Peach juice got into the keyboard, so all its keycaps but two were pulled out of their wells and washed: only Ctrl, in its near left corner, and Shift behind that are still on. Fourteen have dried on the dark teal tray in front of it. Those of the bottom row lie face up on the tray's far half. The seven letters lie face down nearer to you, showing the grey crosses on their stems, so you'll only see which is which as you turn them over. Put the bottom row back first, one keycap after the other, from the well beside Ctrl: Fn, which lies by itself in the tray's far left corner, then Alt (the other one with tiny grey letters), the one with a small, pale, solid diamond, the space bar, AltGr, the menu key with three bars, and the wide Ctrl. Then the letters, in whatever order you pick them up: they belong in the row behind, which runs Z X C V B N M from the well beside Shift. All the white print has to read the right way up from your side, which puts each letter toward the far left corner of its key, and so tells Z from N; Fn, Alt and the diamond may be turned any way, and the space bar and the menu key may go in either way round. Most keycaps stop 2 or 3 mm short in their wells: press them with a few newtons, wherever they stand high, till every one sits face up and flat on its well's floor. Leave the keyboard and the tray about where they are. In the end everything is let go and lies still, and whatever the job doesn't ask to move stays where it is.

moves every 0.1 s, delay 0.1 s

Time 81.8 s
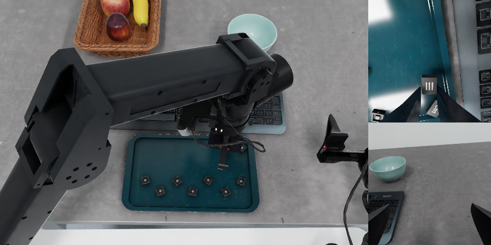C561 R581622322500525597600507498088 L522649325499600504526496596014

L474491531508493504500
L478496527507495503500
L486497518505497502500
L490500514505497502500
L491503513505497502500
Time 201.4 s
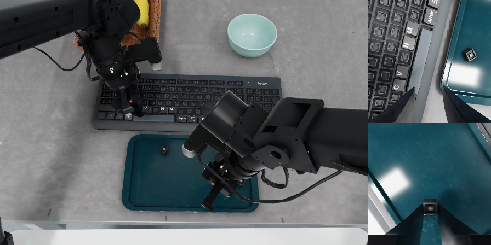C561 R517641305466593513555509583015 L480642333532592479518472406027

R494483501506492517500 L509481482486488487500
R494482501506492516500 L510481482486487487500
R494482501506492516500 L510482482486487487500
R494482501507492517500 L510482482486487486500
R494482500507492517500 L510482483486487486500
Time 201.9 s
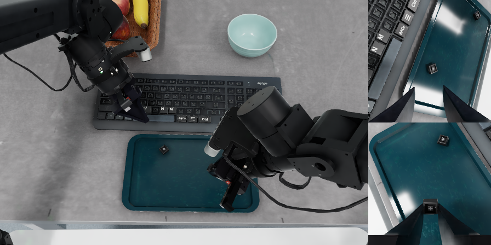C561 R516635305444581516544514589015 L485635324554578469528449419027

R494481500507492517500 L511481483487487486500
R494480501507492517500 L511481484488487486500
R494480501507492517500 L511482485488487486500
R493479500507492517500 L511482485487487486500
R493479500507492517500 L512482485487487486500
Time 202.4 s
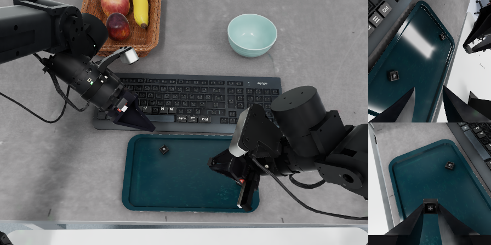C561 R516628306425564516533515593015 L490628315574559467530427438027

R493479500508492518500 L512482485487487486500
R493479500508492518500 L512483486488487486500
R492479500508492517500 L513483487488488486500
R491479500508492517500 L514482487488488486500
R491480499508492517500 L514482487488488486500
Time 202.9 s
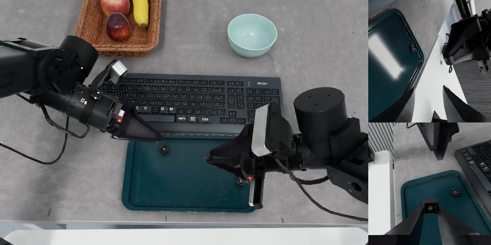C561 R513622306410542513520514597015 L496622307590536475525411461027

R491481499508493517500 L514482490489488487500
R492483499507494515500 L513483494490490488500
R493485500506495512500 L511484497493492490500
R494488500505495511500 L510486498494492491500
R495490499505495510500 L509488499495493492500
